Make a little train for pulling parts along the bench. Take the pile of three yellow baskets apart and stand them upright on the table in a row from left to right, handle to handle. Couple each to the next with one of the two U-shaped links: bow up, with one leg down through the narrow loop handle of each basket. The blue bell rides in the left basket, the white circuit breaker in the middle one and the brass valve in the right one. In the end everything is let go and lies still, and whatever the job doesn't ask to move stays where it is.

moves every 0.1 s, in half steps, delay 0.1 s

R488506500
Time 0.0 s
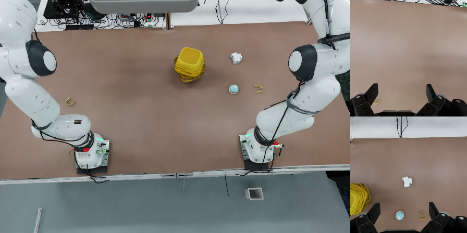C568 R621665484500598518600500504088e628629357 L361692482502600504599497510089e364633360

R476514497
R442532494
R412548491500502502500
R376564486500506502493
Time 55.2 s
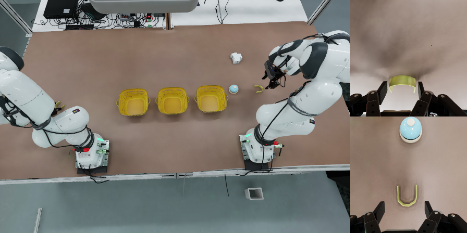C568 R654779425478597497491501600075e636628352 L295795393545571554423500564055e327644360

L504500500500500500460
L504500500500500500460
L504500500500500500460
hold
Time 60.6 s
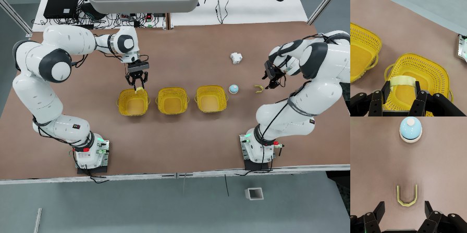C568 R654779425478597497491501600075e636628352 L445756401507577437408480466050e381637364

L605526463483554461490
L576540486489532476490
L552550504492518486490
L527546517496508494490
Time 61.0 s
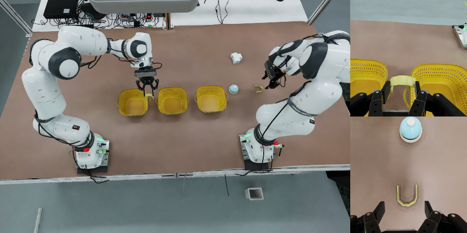C568 R654779425478597497491501600075e636628352 L459760392503571430400498494050e386643371

L513540522
L507524522
L503514522
L501506522
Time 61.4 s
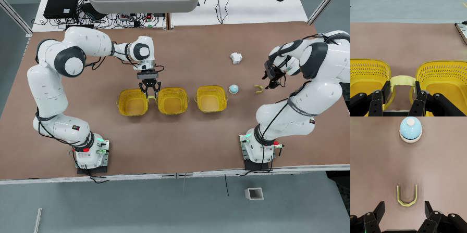C568 R654779425478597497491501600075e636628352 L462765392504569428400500495050e387647376

L499504522
L499506522
L499506522
L497506520
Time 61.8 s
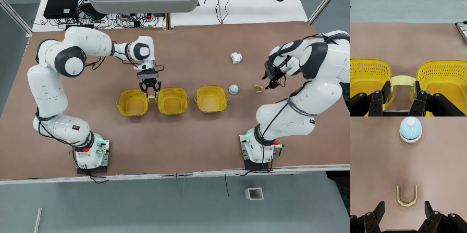C568 R654779425478597497491501600075e636628352 L462765392504570428400500495050e387647376

L500506514
L500506506
L500504502
hold
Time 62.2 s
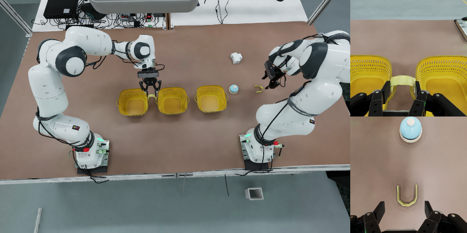C568 R654779425478597497491501600075e636628352 L462766395503571429400500496049e388648377

hold
L496496498
L496496498
L496496498
L498496498
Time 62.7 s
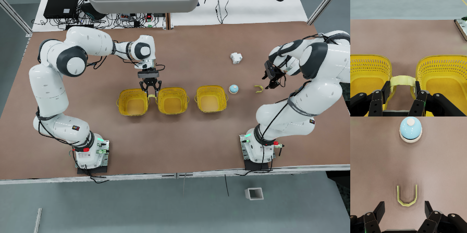C568 R654779425478597497491501600075e636628352 L462767395502571429400500496049e388648377

L498496498
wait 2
L500500500
L502502500
L502510500
L502516500
L502522500
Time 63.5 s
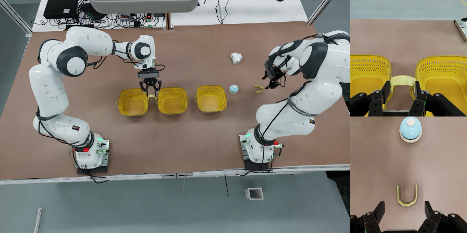C568 R654779425478597497491501600075e636628352 L462767395502571429400499496049e388648377

L504526500
L504526500
L506528500
L506530502
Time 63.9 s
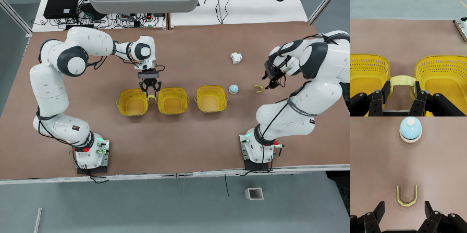C568 R654779425478597497491501600075e636628352 L461768394501570429400498497049e388649378

L508528502
L508526504
L508522502
L508520504
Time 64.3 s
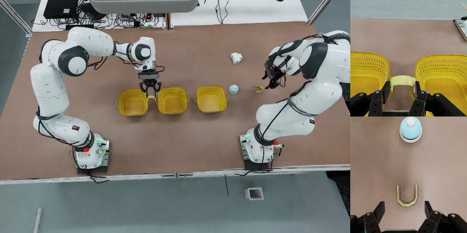C568 R654779425478597497491501600075e636628352 L461769394501570429400498497049e388650378

L508518504
L508518504
L508516502
L504512500
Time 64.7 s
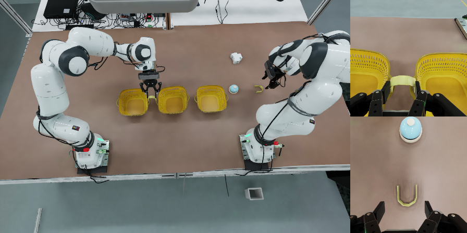C568 R654779425478597497491501600075e636628352 L462770395502571429400499496049e389650379

L502506500
hold
hold
L500496502
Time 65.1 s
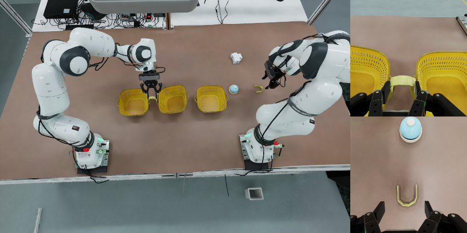C568 R654779425478597497491501600075e636628352 L462772394502571429400499496049e389651379

L500496502
L500496500
L498496500
L498496500
L498496500
L498496500
L498496500
L498496500
L498496498
L498496498
L498496498
L498496498
L498498498
L498498498
L498498498
L498498498
L498492498
L498486498
L498482498
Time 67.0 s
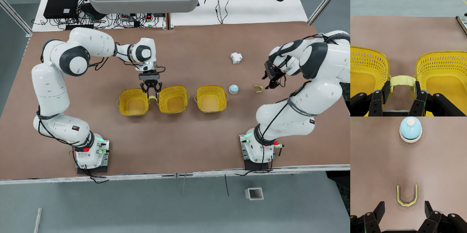C568 R654779425478598497491501600075e636628352 L463771395502571429400499496049e389651379

L498478498
L500476498
L500476498
L502476496
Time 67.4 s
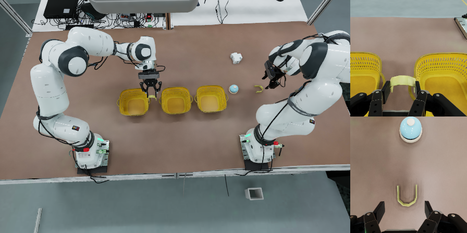C568 R654779425478598497491501600075e636628352 L462769395501571430400499497049e389649378

L502476496
L504482496
L504488496
L506492494
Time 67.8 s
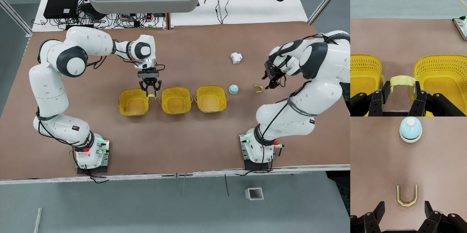C568 R654779425478598497491501600075e636628352 L462766395501572430400499498049e388648377

L506494494
L506496494
L506496494
L506496494
L506496496
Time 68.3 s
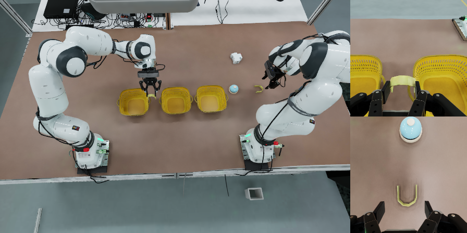C568 R654779425478598497491501600075e636628352 L462766395501571430400499498049e388648376

L504498496
hold
hold
hold
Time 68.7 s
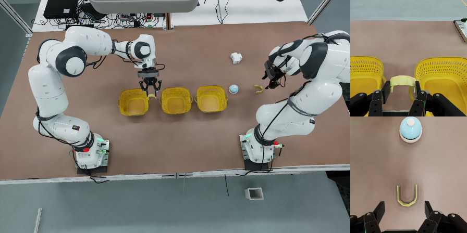C568 R654779425478598497491501600075e636628352 L462765395502571429400499496049e388648377

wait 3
L504504500
L506508498
L510510496
L512514494
L512514496
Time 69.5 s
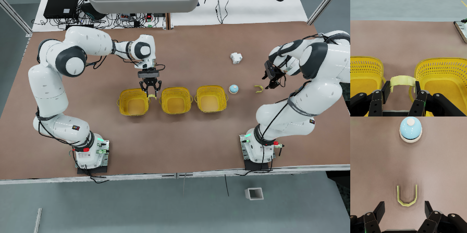C568 R654779425478598497491501600075e636628352 L462765394502570429400499496049e388648377

L512514500
L510514502
L510514504
L510514504
L510514504
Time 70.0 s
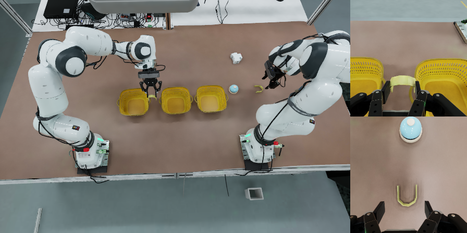C568 R654779425478598497491501600075e636628352 L463765393502570429400499496049e388648377

L510512502
L508508502
L506504502
L504500502
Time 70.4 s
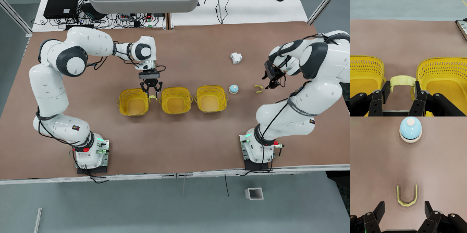C568 R654779425478598497491501600075e636628352 L464767393502570429400499496049e388649377

L502496504
L502496506
L500498504
hold
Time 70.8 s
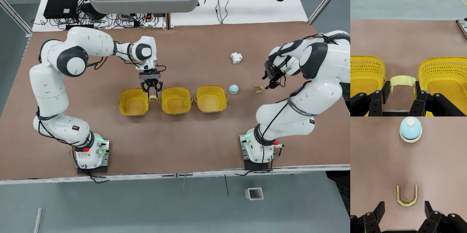C568 R654779425478598497491501600075e636628352 L464767393503571429400500496049e388649377

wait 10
L496498502
L494496502
L492496502
L490496500
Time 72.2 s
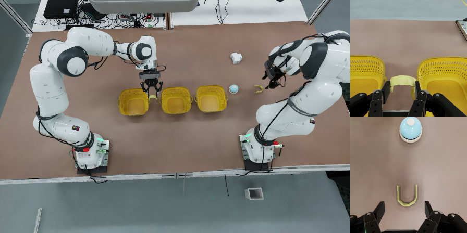C568 R654779425478598497491501600075e636628352 L464767394502571429400499496049e388649377

L492496500
L492496500
L494496500
L494496500
L494496500
L494496500
L494496500
L494496500
L494496500
L494496498
L494496498
L496498496
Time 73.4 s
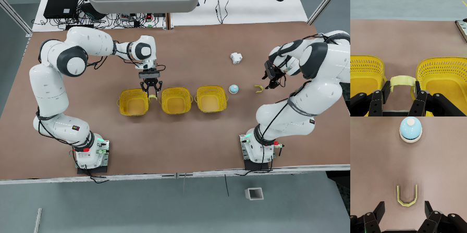C568 R654779425478598497491501600075e636628352 L463766394502571429400499496049e388649377

L496500496
L498502496
hold
hold
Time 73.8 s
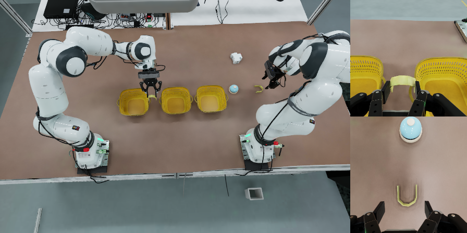C568 R654779425478598497491501600075e636628352 L462766394502571429400499496049e388648377

hold
hold
L504500502
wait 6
L504502500
L506504500
L508504500
L510506500
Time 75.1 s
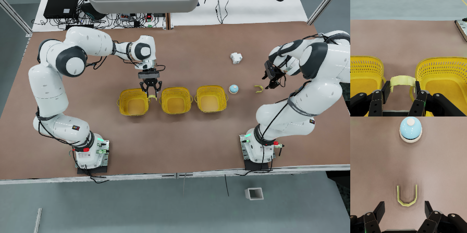C568 R654779425478598497491501600075e636628352 L463766394502571429400500496049e388648377

L510506500
L508506500
L508506500
L506506500
L506506500
L506506500
L506506500
L506506502
L506506502
L506504502
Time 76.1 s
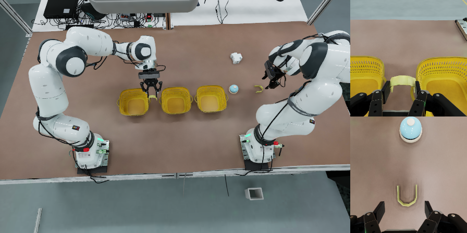C568 R654779425478598497491501600075e636628352 L463766393502571429400500496049e388648377

L506502502
L504500502
hold
hold
